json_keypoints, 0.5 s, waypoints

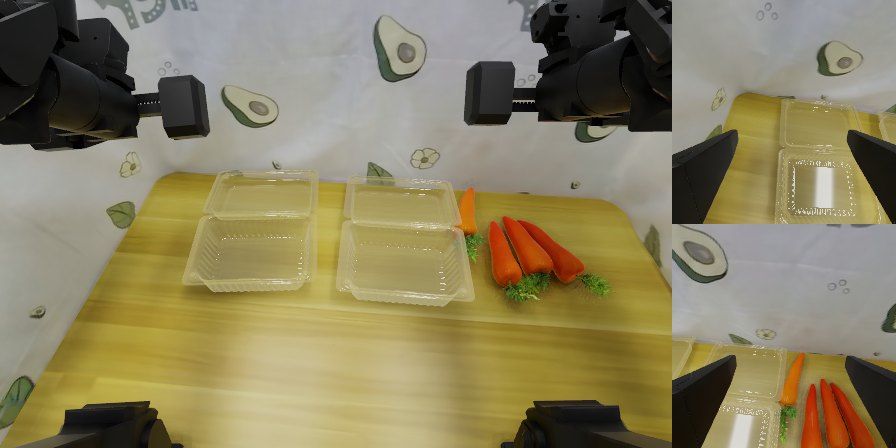R 353 -226 282, 77 2 -64, 1 -100 -2, 86. L 342 240 262, 72 0 -70, 6 -100 6, 86. Camera -48 6 530, 64 0 -76, 0 -100 0
{"right": {"points": [260.9, -227.4, 358.3, 352.9, -172.6, 282.5, 353.6, -278.6, 280.9]}, "left": {"points": [256.0, 239.6, 345.3, 345.3, 187.5, 264.6, 338.5, 292.7, 258.4]}}

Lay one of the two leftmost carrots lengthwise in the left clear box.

{"left": {"points": [194.2, 276.4, 341.6, 293.6, 233.6, 267.4, 238.8, 313.3, 223.8]}}
